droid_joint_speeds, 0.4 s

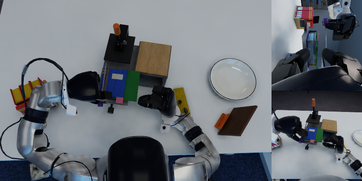R joints -13 -35 34 4 -46 -41 -70, 242 -23 129, 25 97 2, -2 -2 100, 23, tips -13 69 129, -13 99 126, -49 43 59. L joints -43 64 -23 3 -8 -61 -33, 233 106 163, 1 -32 -95, -10 -94 31, 14, tips 5 71 124, 7 92 131, 46 40 57. Camera 1 0 849, 36 -1 -93, -2 -100 0

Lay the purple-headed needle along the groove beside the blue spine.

[0.00, 0.00, 0.00, 0.00, 0.00, 0.00, 0.00, 0.71, 0.000, 0.000, 0.000, 0.000, 0.000, 0.000, 0.000, 0.000, 0.000, 0.00, -0.11, -0.10, 0.14, -0.05, -0.11, -0.03, 1.00, 0.000, 0.000, 0.000, 0.000, 0.000, 0.000, 0.000, 0.000, 0.000]
